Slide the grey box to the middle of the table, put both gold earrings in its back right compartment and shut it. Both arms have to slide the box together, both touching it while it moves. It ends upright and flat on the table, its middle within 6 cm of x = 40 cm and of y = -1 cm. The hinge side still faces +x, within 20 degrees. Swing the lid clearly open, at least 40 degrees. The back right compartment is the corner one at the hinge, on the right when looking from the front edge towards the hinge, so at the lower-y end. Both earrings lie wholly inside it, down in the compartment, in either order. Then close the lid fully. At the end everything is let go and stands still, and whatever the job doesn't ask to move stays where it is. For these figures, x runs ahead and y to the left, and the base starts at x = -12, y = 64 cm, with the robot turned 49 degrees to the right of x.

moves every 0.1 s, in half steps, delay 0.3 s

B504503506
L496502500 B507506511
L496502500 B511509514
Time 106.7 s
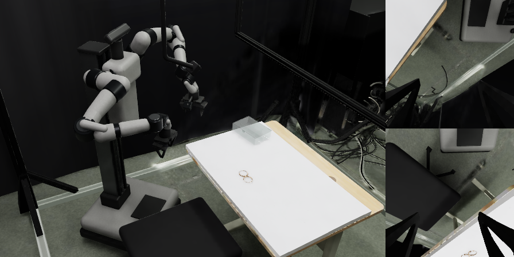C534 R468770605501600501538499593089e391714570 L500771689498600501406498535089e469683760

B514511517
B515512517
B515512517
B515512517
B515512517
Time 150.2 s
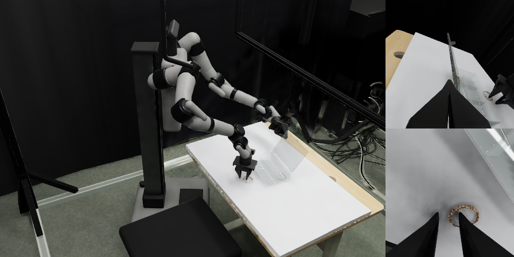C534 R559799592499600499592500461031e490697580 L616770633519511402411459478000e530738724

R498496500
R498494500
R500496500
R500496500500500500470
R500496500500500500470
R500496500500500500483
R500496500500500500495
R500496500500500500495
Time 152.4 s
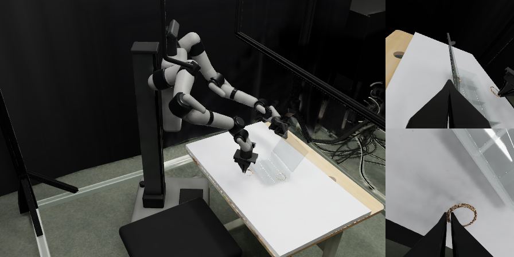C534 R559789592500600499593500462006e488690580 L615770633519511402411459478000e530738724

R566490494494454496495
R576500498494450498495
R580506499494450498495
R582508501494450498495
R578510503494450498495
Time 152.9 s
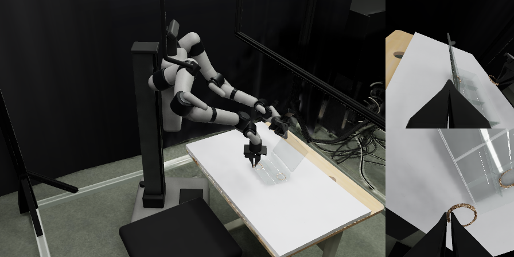C534 R571779590502600495599497489006e490690580 L615770633519511402411459478000e530738724

R566510504496458498495
R556506506498468498495
R550512510498484498495
R550518514
R539518519
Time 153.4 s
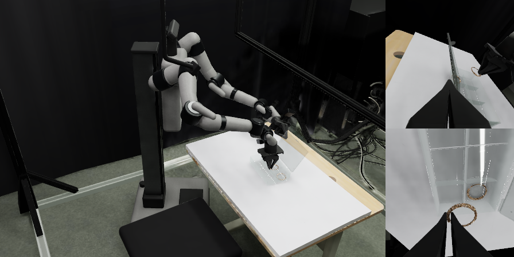C534 R588781588507599491596496528006e499701583 L615770633519511402411459478000e530738724

R527512517
R516504507
R508498502
hold
hold
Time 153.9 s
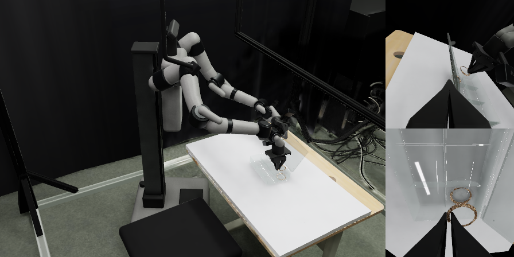C534 R598784591509599491594495535006e507709588 L615770633519511402411459478000e530738724

hold
R502506500
R502514500
R502526502
R502534504
R504534508
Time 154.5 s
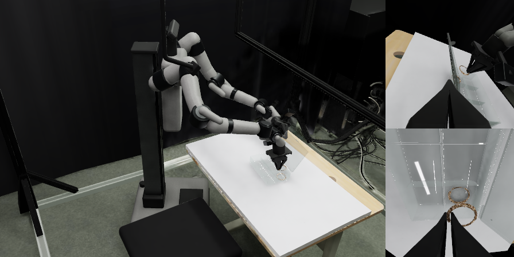C534 R599785591509599491594495535006e508709589 L615770633519511402411459478000e530738724

R502534508
R504530508
R506528506
R506524506
R504522506
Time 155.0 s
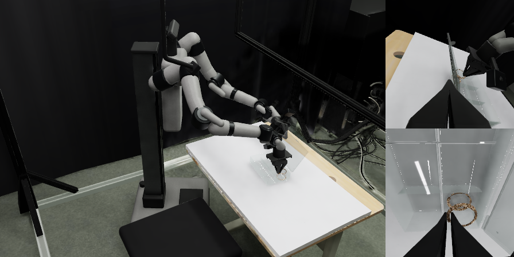C534 R599790591508599490594496535006e509713591 L615770633519511402411459478000e530738724

R502516506
R502510504
R502506502
R500506502
R500504502
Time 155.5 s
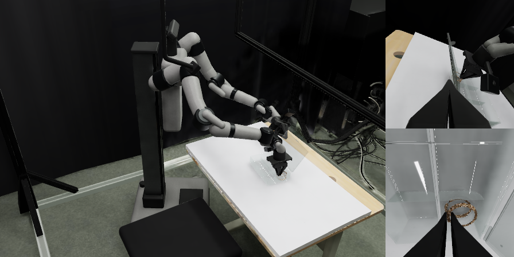C534 R600794591509599490594495535006e511715593 L615770633519511402411459478000e530738724

R502504502
R500504500
hold
hold
hold
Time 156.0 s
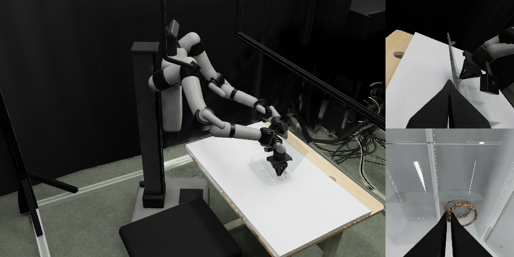C534 R601794592509599490594495535006e511715593 L615770633519511402411459478000e530738724

hold
hold
R500502500500500502514
R500502500500500502509
R500500500500500502507
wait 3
R498492500
R500482500
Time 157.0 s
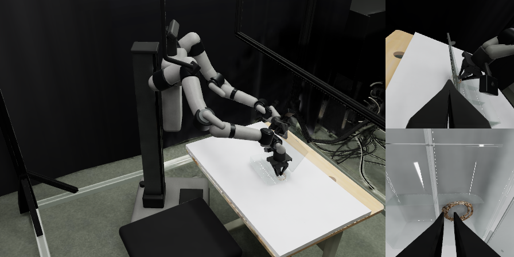C534 R601795592508599491594495535015e511715593 L615770633519511402411459478000e530738724

R500462498
R502440498
R506416500
R506404506
R513400526500500498516
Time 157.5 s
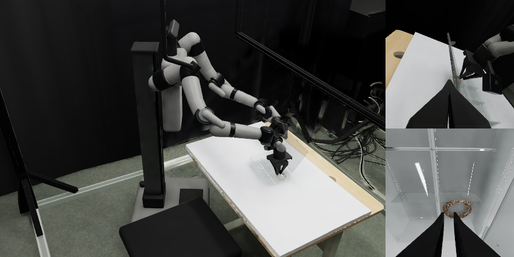C534 R600791593507599491593496535014e511714592 L615770633519511402411459478000e530738724

R517402537500500498516
R520408549500498500524
R522410553500498500515
R532430551502500500516
R540450559506498498509
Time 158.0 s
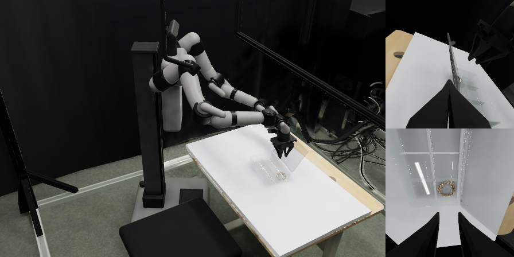C534 R603769597508599491594496535032e510705590 L615770633519511402411459478000e530738724

R548480552512500500505e545488537
R551500542514502500500e547490544
R555504542514500498500
R556504550512496496500
R543500537510496496500
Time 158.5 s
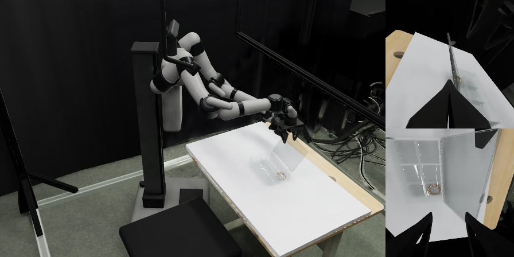C534 R612757608507600494594495534050e518701596 L615770633519511402411459478000e530738724

R527502525506498498500
R514500512e512484514
R508496506e504482506
R506492504
R506494502
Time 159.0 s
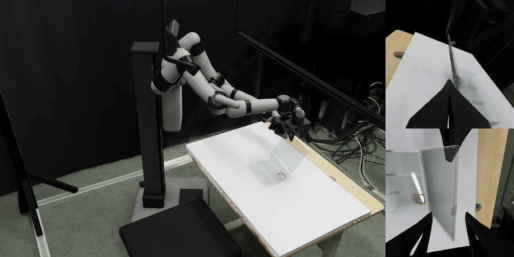C534 R620759615508600502593492535050e526702604 L615770633519511402411459478000e530738724

R504498502
R504498504
R502498504
hold
hold
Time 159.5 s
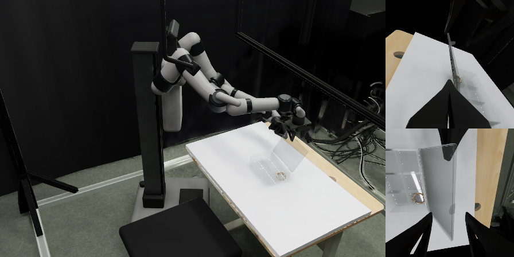C534 R621759615508600502593492535050e527700605 L615770633519511402411459478000e530738724

hold
R500510500
R500520500
R500536502
R500550504
R486550498
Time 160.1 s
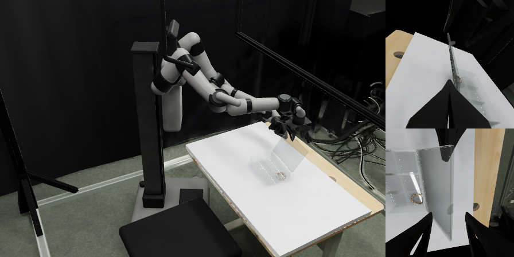C534 R622758616509600503593490535050e527700606 L615770633519511402411459478000e530738724

R476538495e483502483
R468514487500500500495e473488467
R465496475500502498495
R465478471500502494489
R457484471500502494493
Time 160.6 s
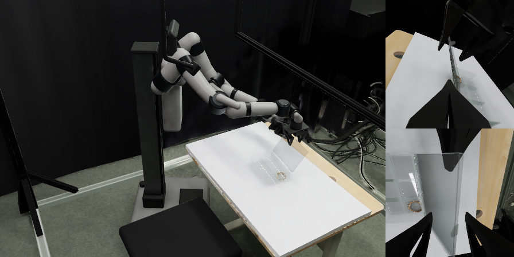C534 R619767617508600503593491536049e526702605 L615770633519511402411459478000e530738724

R453490473500502494495
R455490471500504494500
R453498471504502492500
R451504472506502488500
R445518468505502484500
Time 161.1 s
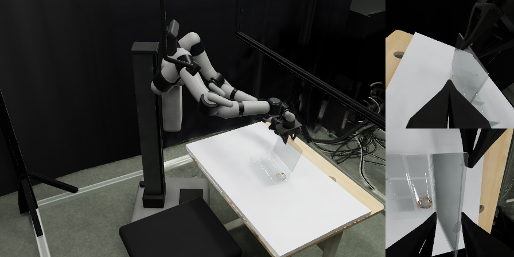C534 R612762614515599505592485536037e517697595 L615770633519511402411459478000e530738724

R441526468507502480500
R439536468507502478500
R439540468507504478500
R441548470509502478500
R443550472509502476500
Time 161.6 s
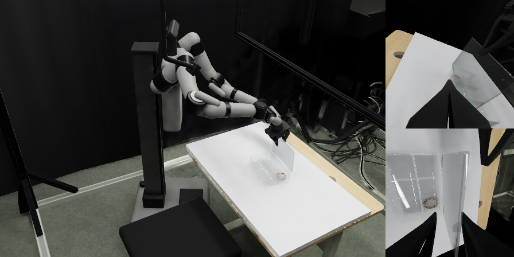C534 R602761610530595511588468534037e502690585 L615770633519511402411459478000e530738724

R449554476507502480500
R453556481505500482500
R466550485504500486500
R468548489502500492500
R476542491502498494500 L500500502500500500514
